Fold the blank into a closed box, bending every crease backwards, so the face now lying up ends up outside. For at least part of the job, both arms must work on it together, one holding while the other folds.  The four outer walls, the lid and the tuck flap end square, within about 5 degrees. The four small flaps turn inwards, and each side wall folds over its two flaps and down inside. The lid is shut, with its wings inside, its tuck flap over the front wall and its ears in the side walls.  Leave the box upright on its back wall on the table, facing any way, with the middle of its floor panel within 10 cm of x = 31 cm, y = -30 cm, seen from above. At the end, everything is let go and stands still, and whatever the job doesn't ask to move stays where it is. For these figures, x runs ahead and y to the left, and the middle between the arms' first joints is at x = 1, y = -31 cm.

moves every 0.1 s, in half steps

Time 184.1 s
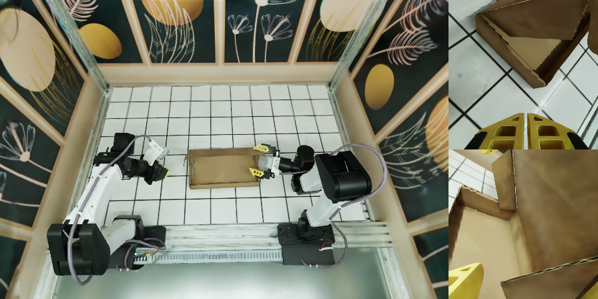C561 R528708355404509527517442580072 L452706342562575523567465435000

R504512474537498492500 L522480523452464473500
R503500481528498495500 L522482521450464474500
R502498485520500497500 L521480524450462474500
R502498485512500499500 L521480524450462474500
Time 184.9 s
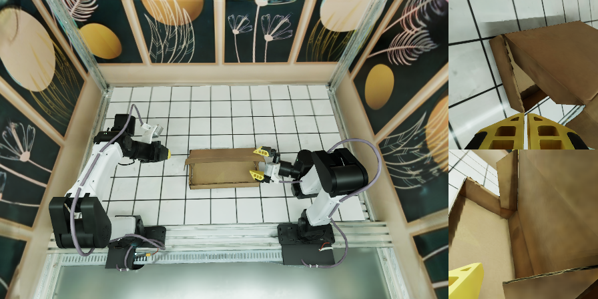C561 R528709353404507527515431571072 L454699354565573522576438480000

R503500495 L518498499466484482500
L518498499471488483500
L517498502471488485500
L517496504471486485500
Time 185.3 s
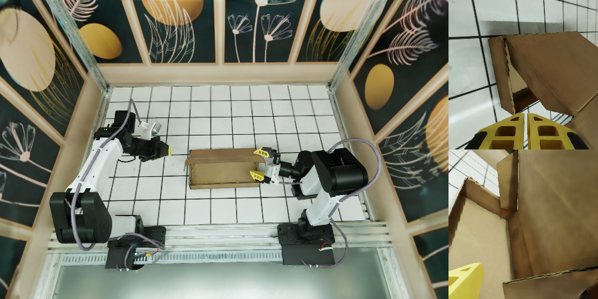C561 R529709353404507527515430570072 L454697356566572521575434492000

L518496506471486483500
L517498504473488484500
L516502498476494486500
L515506494481498488500
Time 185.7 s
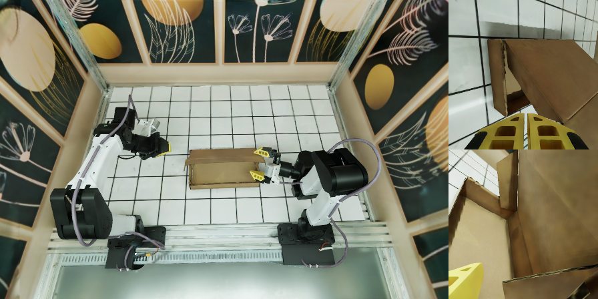C561 R529709353404507527515430570072 L454696358566572521573432501000

L516508492484500487500
L514508490487502489500
L514508490487502489500
L514510490487502491500
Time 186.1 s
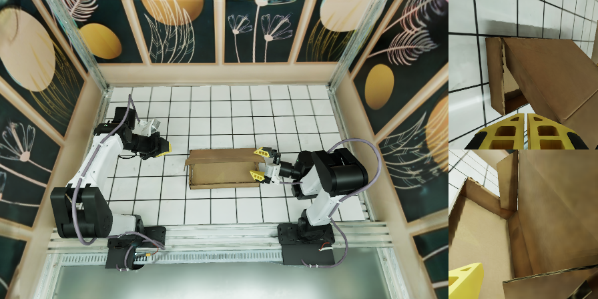C561 R529709353404507527515430570072 L455696358568571519572431503000

L512508491490502492500
L509506494492502494500
L507504494495502497500
L503504495
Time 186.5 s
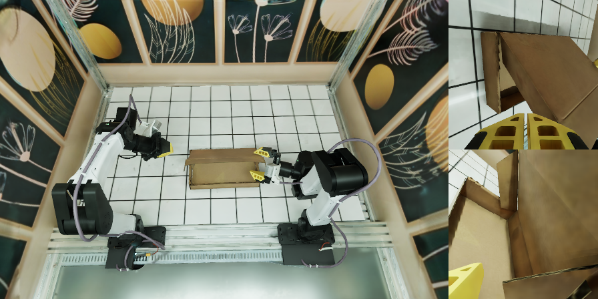C561 R529709353404507527515430570072 L456697357570570516570429505000

hold
hold
hold
hold
R498500500500500498509 L521500503
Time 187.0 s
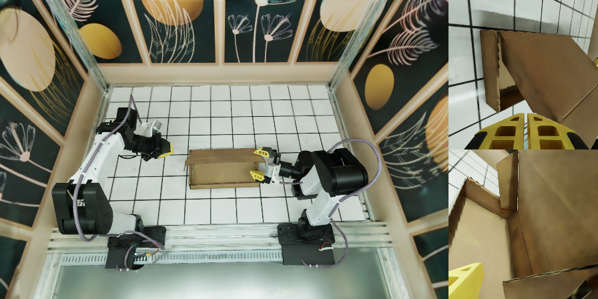C561 R529709353404507527515431570074 L457697356570570516570429506000

R497498503500500498509 L545498507500502500500
R497496503500500500514 L563498511500502500500
R495490505502500500509 L562496523504500499500
R508490506502500500505 L560496534506496500500
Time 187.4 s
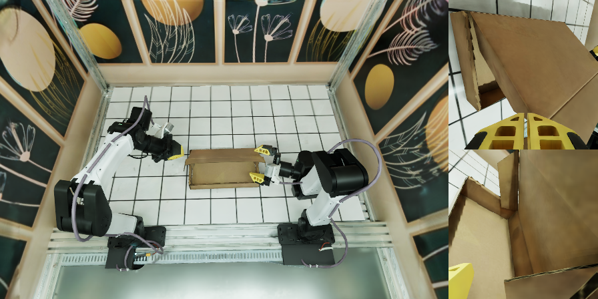C561 R529709353404507527515431570089 L467696354572569508569427505000

R519494510 L560496540509494502500
R529492509 L561492544511494501500
R531490509 L560488551515494500500
R548488508 L539490548515492502500
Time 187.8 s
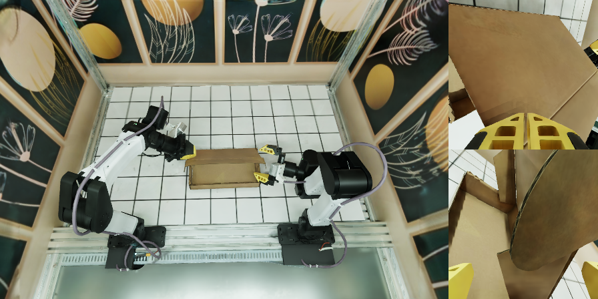C561 R534710354405508529517433572089 L478697354573568504568427506000

R566484508506494500500 L518494539517490502500
R555484506506494500500 L501494535516490504500
R556486500504490501495 L497498530516492504500
R554494494501492506495 L495502522516494504500
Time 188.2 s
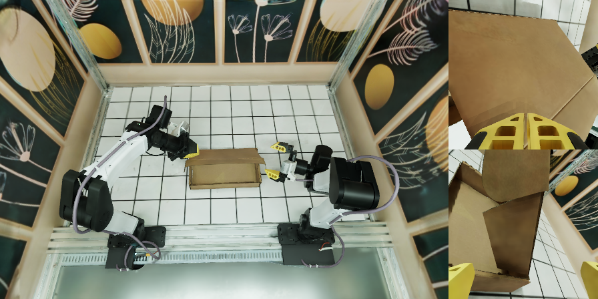C561 R545708357406508532517429569086 L480697355573568506568427507000

R542494493499494504500 L497502521516494504500
R521496484495492505500 L495502520516494504500
R497492480497488503500 L495502520514494505500
R494488483499490502500 L494500518514494505500
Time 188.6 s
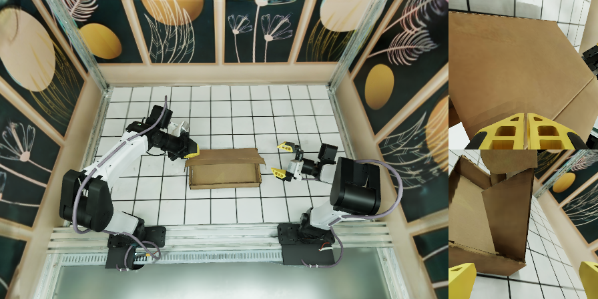C561 R550710357406508532518430569085 L480697356573568506568427507000

R494486485499492504500 L494500518515494502500
R495486487499494504500 L494500518515496502500
R496486493499494504500 L494496516513496503500
R498488499 L496490516511496501500
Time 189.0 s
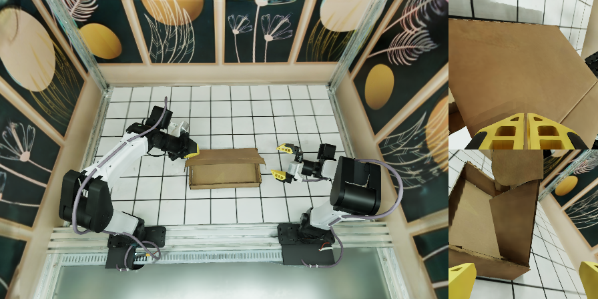C561 R549709355405507530517430569085 L479698357572569510569428505000

R500490502 L499490511508498500500
L499494504
hold
hold
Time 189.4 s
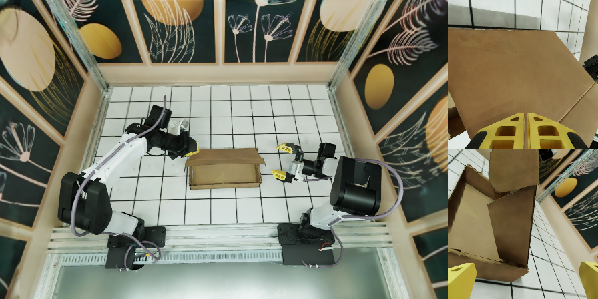C561 R549708355405507530517431570085 L479697358572568512569427503000

R501500504
hold
hold
hold
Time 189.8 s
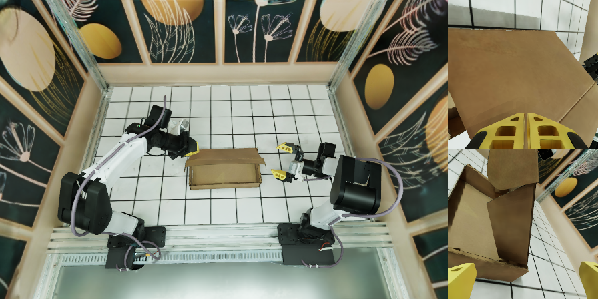C561 R549708355405507529517431570085 L479697358572568512569427503000

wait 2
R503502495486506502495 L501512487
R503506489469512502495 L500524475
R505510480455516503492 L500530469501498506500
R506514476445520502493 L505526470507496511500
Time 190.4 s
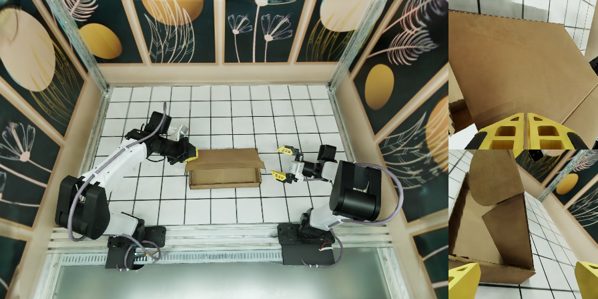C561 R549707353405507530520439576076 L479701353571570511570429505000

R511520485440524499492 L506524476510494514500
R513530484435526496493 L503526481512492515500
R512536482431526495492 L500534485510490516500
R514538482429528496493 L498536486511488518500
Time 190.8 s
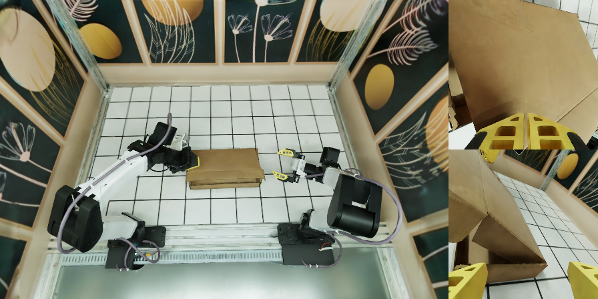C561 R550707351407512535527458586065 L479706347565574515575434503000

R512544476425528497492 L498538490511488518500
R513546472423528497493 L499536494513488517500
R513546470423528497492 L498538499513488517500
R512546468423530497493 L498538500515488519500
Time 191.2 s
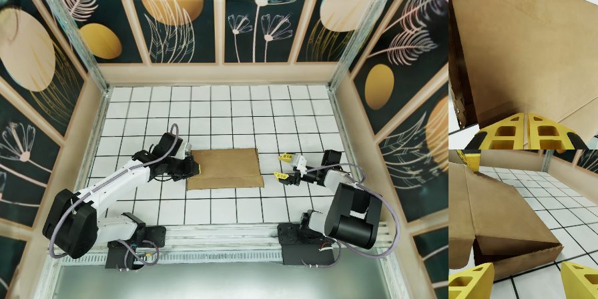C561 R551709348410521538536484592053 L479713343558580519581441503000

R512544468425528497492 L497538503515488519500
R512544468424528495493 L497538505515488519500
R514546465423528497492 L496538509517488516500
R514542467424528495493 L497540511517488516500
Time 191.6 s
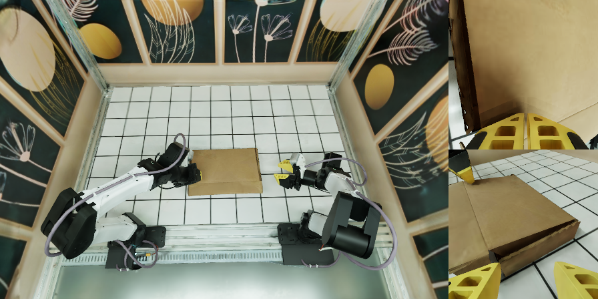C561 R551711344413531538544512589042 L479720340550583524585448502000

R517538471426528494492 L498530515514490513500
R518534473428528494493 L499520519511490510500
R518532475430528493492 L499516519508492508500
R518530475432528493493 L499522513506494507500
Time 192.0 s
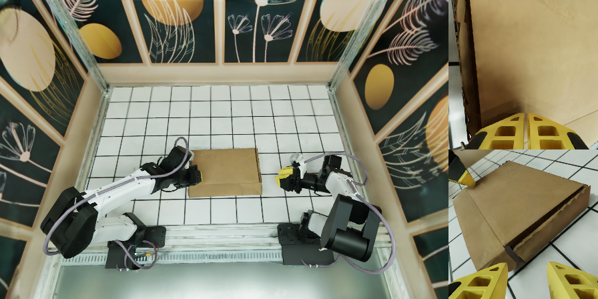C561 R552714341416541535551538577030 L479722341547583529587450503000

R520530472432528493492 L498526509504496507500
R520528472432526491493 L498524509502496508500
R520528472432526491492 L500520508502496508500
R519528470432526491493 L500514508501498506500
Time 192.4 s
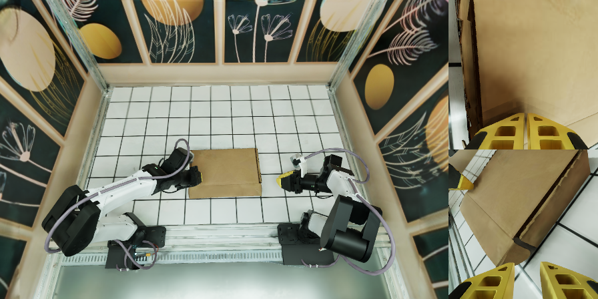C561 R553716338418549530556557560019 L479723341545584530587452503000

R518532466430526493492 L500512506501498506500
R518532466428526494494 L498512507501498506500
R518530466432524493494 L498512507501498506500
R519528468436522492495 L500510506
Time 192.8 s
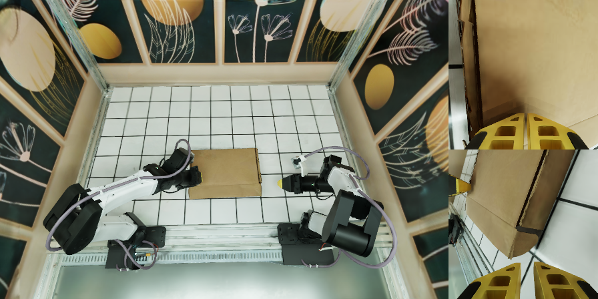C561 R553718335419555523559572536008 L479725342544584530588453503000

R517526471446520491500 L501506504
R517526471446520491495
R517524471446518489495
R518522473448516491500
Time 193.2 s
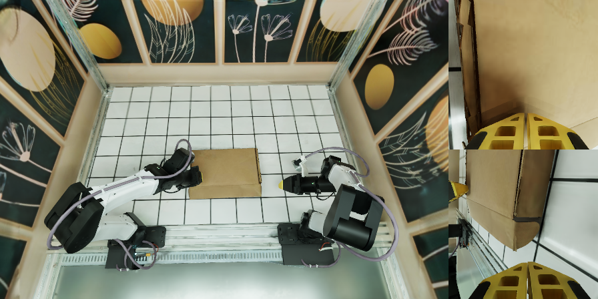C561 R554719332420558517560578517000 L479725342543584531588453503000

R517520477460512490500
R515518478470510489500
R513516480478506487506
R512514482482506488500
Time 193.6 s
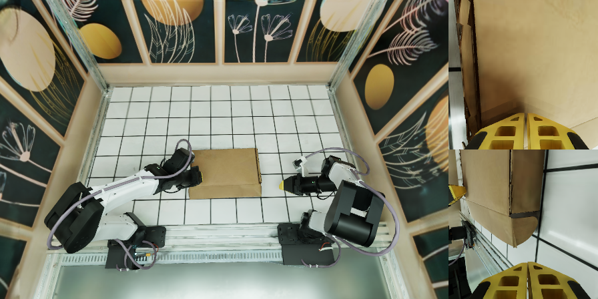C561 R555720332420559514560579509000 L479725342543584531588453503000

R513514484484504487500
R513514484484504487500
R511512487487502489500
R510508489492502492500
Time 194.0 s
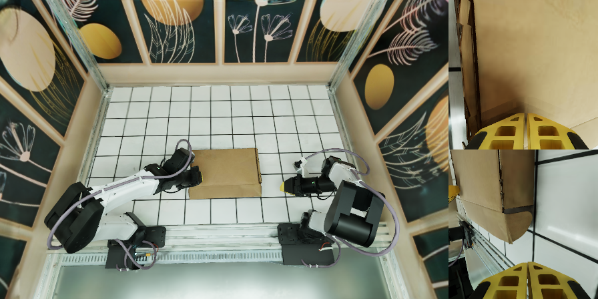C561 R556721330422562512563578503000 L479725342543584531588453503000

R507504494497500495500
R503502497
hold
hold
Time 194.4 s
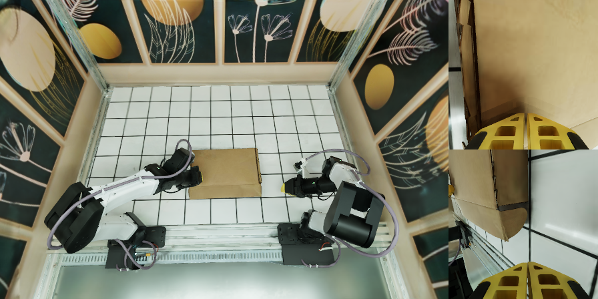C561 R556722329424564511564576502000 L479725342543584531588453503000

hold
hold
R490502502503498497514 L492484494
R483504504505496495509 L486468487
R475508506506494492509 L477468473496504493510
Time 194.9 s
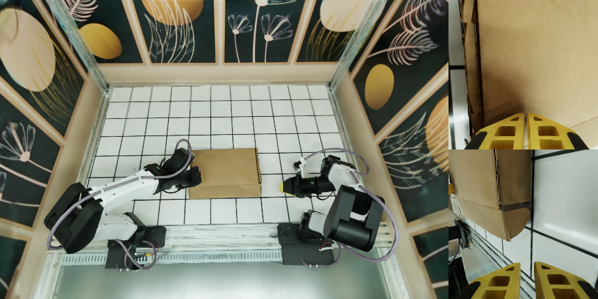C561 R555721329425565510566575504011 L478725341542585531589454503001

R473516509506492492500 L470470462496510483510
R475522508504494493511 L470474454494516475516
R477524508504496493508 L468490440489522472509
R477524508504496491512 L474494432486528470514
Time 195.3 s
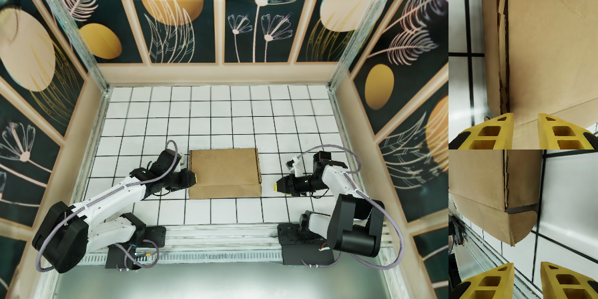C561 R550722330426567507568573508023 L472722338550582529585447504019

R476522510506496490508 L480492431488530468510
R476524512508496490511 L484488430487532466515
R476524512508496492508 L486488429489534466510
R485520512507498494500 L497488439491530471505
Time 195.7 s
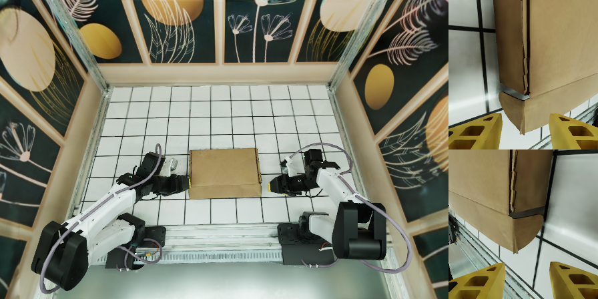C561 R546723330429570504570570512036 L466722332560577521579438501036

R485520512507500496500 L508498450495526479500
R482522511505502497500 L517506463497520482500
R477524508506502499500 L518514473498516486500
R480522509506502499500 L518514481500512485500
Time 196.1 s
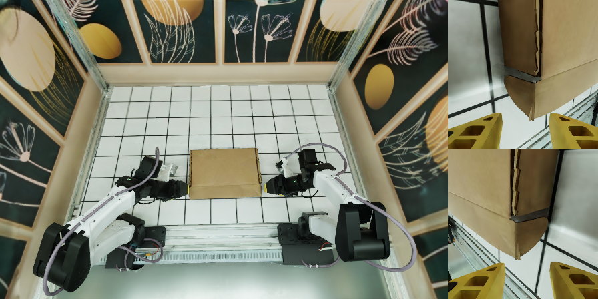C561 R544725329430572503571569512036 L466725328563577514577437500036

R483520513508502500500 L521506493506510484500
R489516513508502500500 L522496496508510483500
R488516511508502500500 L522494496508510483500
R486516510508502500500 L522494496507508486500
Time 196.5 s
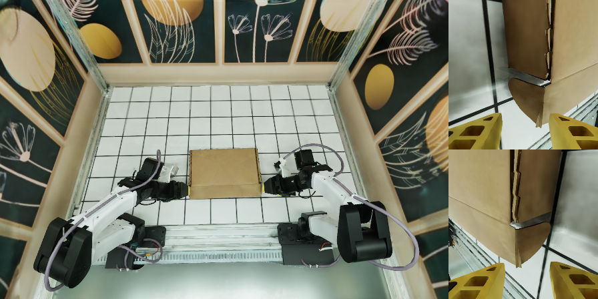C561 R542726330430572504572569511036 L466728328563576515577436499036

R484516508508500500500 L521500495505508486500
R486514510508500500500 L519500495505508486500
R490512511508500500500 L516496498505506486500
R494512510508500500500 L515490496505506486500
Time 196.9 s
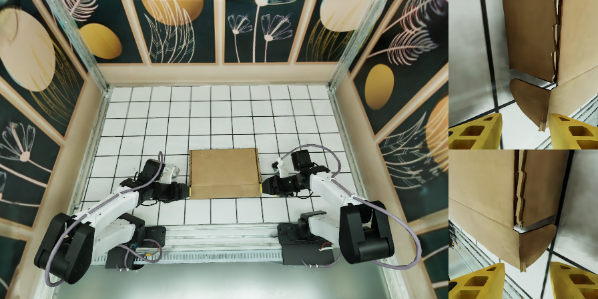C561 R540727330431572504572569511036 L467730327564576514577436498036

R496512507508500500500 L515486496505506486500
R496512507508500500500 L513488495503506487500
R495512505508498500500 L513488495503506487500
R496506509509498502500 L513488493503506487500
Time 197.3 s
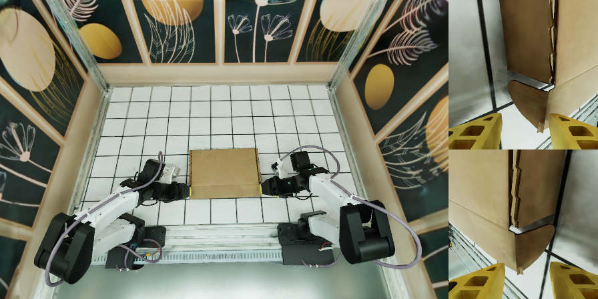C561 R540728329431572504572568511036 L468730327565575514576435497036

R499502511509500502500 L513488495503506489500
R498500509506500500500 L510488498504504491500
L506488500504502493500
L504492501
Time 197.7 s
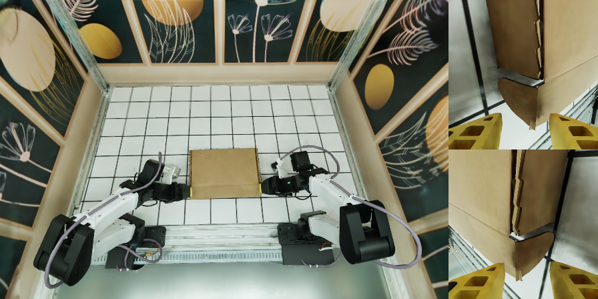C561 R540729331431572507572568513036 L469728327568572514573432495036

hold
hold
hold
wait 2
R493504498 L502506501500500502500
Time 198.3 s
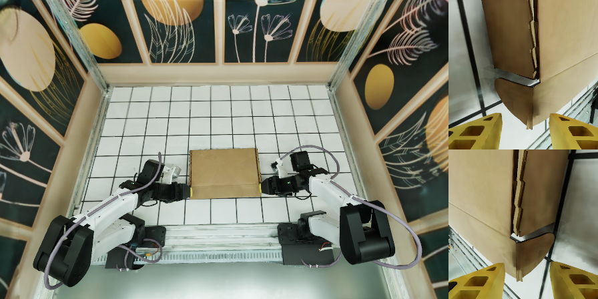C561 R540728331431572507572568514036 L469728327569571514572431495036

R489506499502500501500 L507508504502500501500
R490506501 L505508505
R489506505506504500500 L506510507503500503500
R488504509508504500500 L506512509503498503500
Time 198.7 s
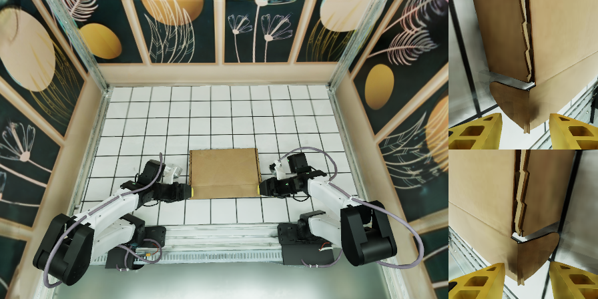C561 R538730330431572507572568515036 L471728327570570514571430492036

R488504509506504500500 L506514509
R491502513506504500500 L504514509505496505500
R493502512508504500500 L503512512506496507500
R492502510508502500500 L503510512508496506500
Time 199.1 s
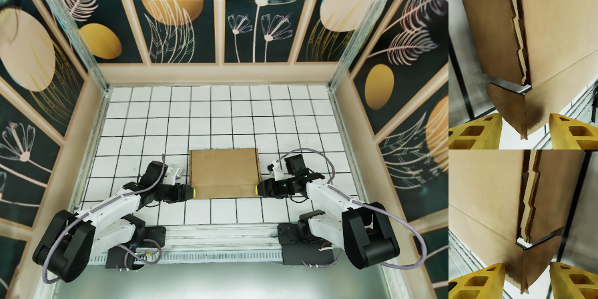C561 R536731330431572509572568516036 L472729327571569514571430489036

R492502510509502502500 L503510514508494506500
R495500512509502502500 L499512513506494507500
R496500509506502500500 L497510511504494507500
R498498509 L495508512501494506500
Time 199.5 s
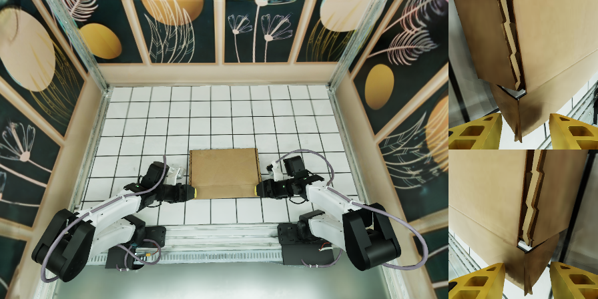C561 R536731330431571510572568517036 L473729327571569516571430487036

R498498509 L494510510501494506500
R500498508 L494510508501494506500
R500498508 L494510508500494506500
R500498506 L493508506500494506500
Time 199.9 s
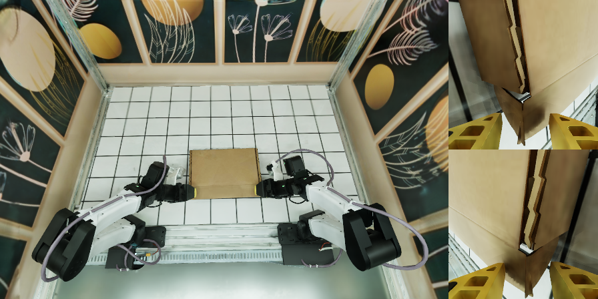C561 R535731331431571511572567517036 L473730328569570517572431488036

R499500504 L497504505
L499502504
hold
hold
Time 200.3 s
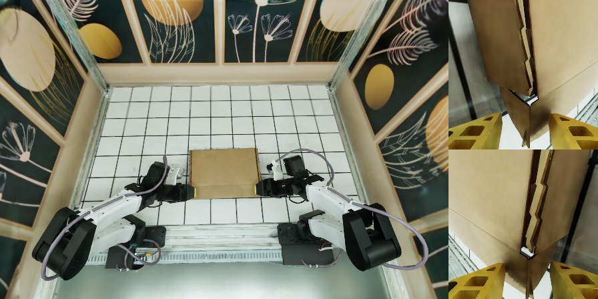C561 R535731331430571512572567518036 L472731328568571518573433490036

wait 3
R502502500500500500500 L500498502504502499500
R502504500504500501500 L500500502
R502504501 L499502502506502500500
R503504503506500500500 L499504502508502500500
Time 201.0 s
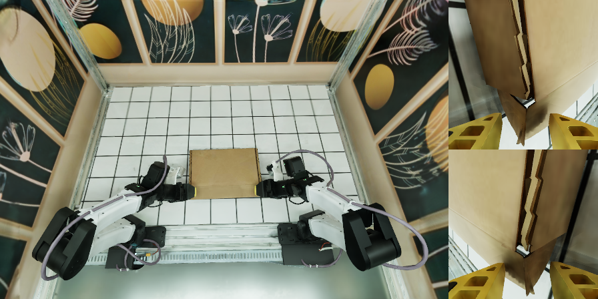C561 R536732331430571513572567518036 L473730329568570520573432489036

R503500505509500502500 L496508501509502502500
R504502507511500501500 L496508499509502502500
R503502505513500501500 L496508501511502501500
R502498510515500500500 L498506500511502501500
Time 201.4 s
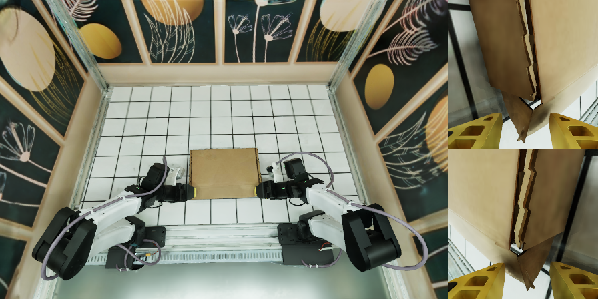C561 R536733330430570514572567519036 L472732329568570522573433488036

R503496512513500501500 L498504500511502501500
R501494510510500499500 L500500500508502500500
R502494508508498500500 L498498500506502500500
R501496506506498500500 L500498500506502500500
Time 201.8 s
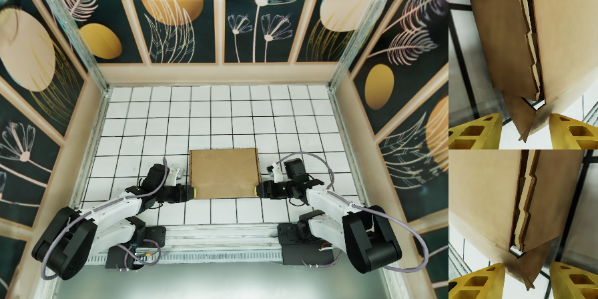C561 R536733331430570516572567521036 L472732329568570523574434486036

R501496506 L500498500506502500500
R501496504
R501496504
hold
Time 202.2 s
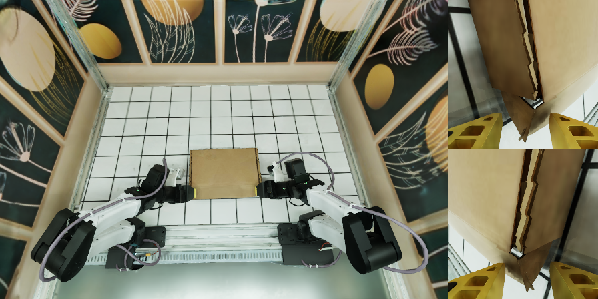C561 R536732332430570517572566522036 L472732329568570524574434484036

hold
hold
hold
R500500500 L498500500
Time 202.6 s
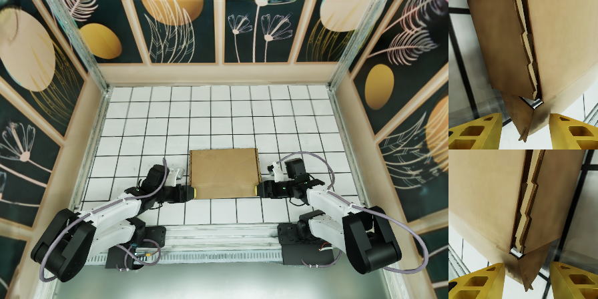C561 R536732332430570517572566523036 L472732329568570524574434484036

R502500501500500502500 L496502501
R502502501 L494502501502500500500
R502502501502500501500 L492504502
R502504500502498501495 L493502504502500500495
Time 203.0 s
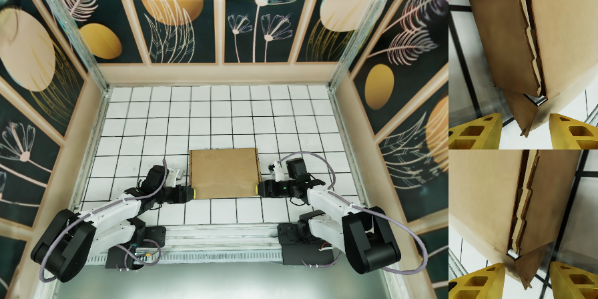C561 R537732333431569519572565524036 L471733329567570524574435483035

R504506499502498501495 L491502506503500497495
R504504499502498501495 L493500506503500497495
R504504499 L493502504
R501504496
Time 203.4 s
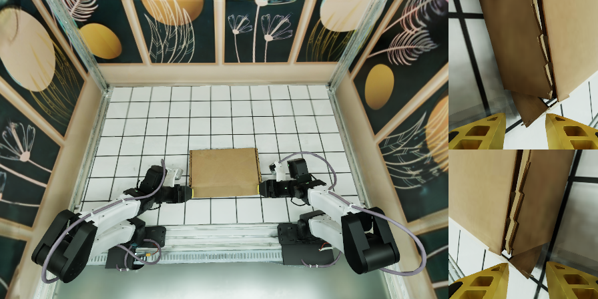C561 R538733334431569521572564525030 L470733330567570527575436482030

R499504494
R496504493 L503498497
R496504493 L503498497
R496504493 L503498497
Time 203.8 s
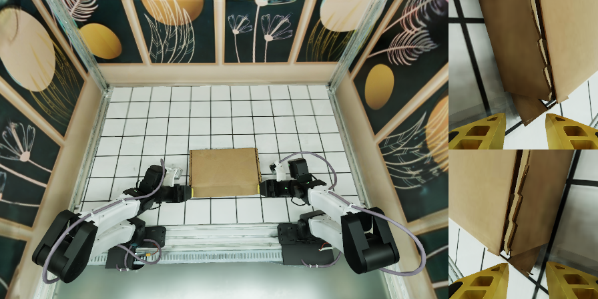C561 R538733334431569521572564526030 L470733330567569527574435481030

R496504491495498503500 L503500495
R496502493 L503500495
R497502495
hold
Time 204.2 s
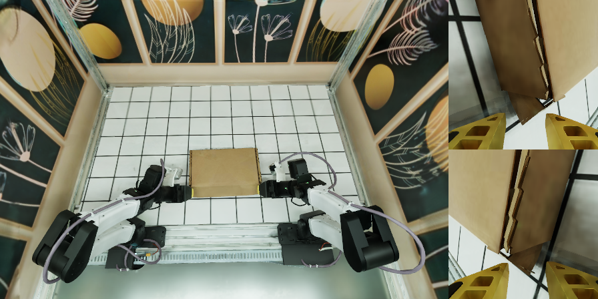C561 R538733333430569520571565526030 L470733330568568526573434481030

hold
hold
hold
R508482492 L497492488
R516464483 L494484477
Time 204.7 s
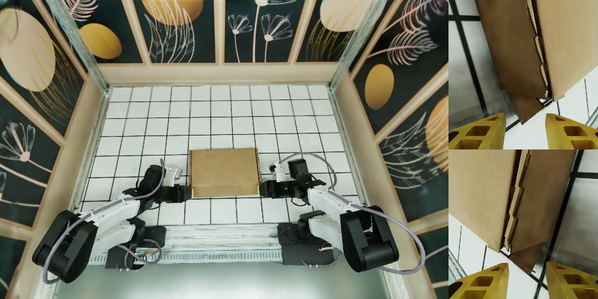C561 R538732333430568520571566525030 L470732330569568527573434480030

R513444493488508493495 L502484475502490514495
R500432506477514483495 L508494473499480529495
R492428518465520478492 L505510480497468544492
R496436517458528472492 L495506505500452549492
